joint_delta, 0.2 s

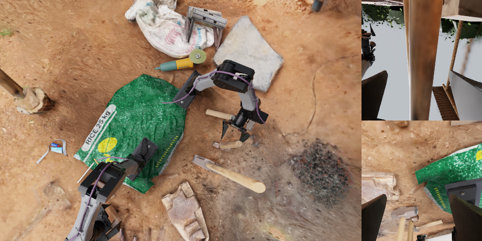R joints -79 95 76 -72 -1 30, 70 -489 233, 1 3 -100, -95 31 0, 87. L joints 8 114 56 -35 67 -91, 326 114 198, 11 -92 -39, 99 15 -5, 86. Camera 160 -84 1160, -10 14 -98, 81 58 0

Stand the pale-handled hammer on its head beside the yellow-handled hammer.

R500500500500500500501 L562502562326466648501
